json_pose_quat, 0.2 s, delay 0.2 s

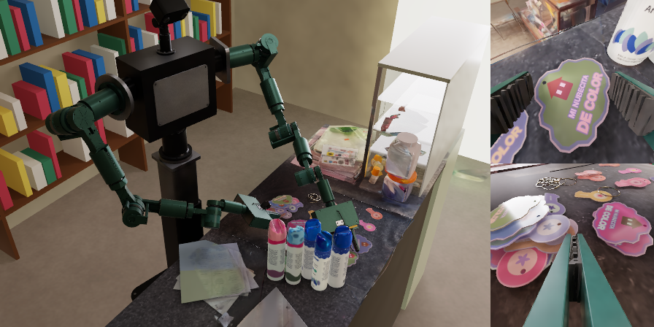R 419 144 28, 26 82 -51, 95 -30 0, 0. L 731 179 42, 72 -26 -64, -36 -93 -3, 73. Base. Camera 1413 -944 1281, -60 56 -56, 68 73 0
{"right": {"position": [0.419, 0.144, 0.028], "rotation": [0.292, -0.702, -0.513, -0.398], "gripper": 0.000}, "left": {"position": [0.731, 0.179, 0.042], "rotation": [0.067, 0.889, -0.173, 0.419], "gripper": 0.073}, "base": [0.000, 0.000, 0.000]}

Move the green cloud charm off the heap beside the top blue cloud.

{"right": {"position": [0.418, 0.144, 0.035], "rotation": [0.292, -0.703, -0.512, -0.398]}, "left": {"position": [0.736, 0.177, 0.024], "rotation": [0.068, 0.889, -0.171, 0.419], "gripper": 0.071}}
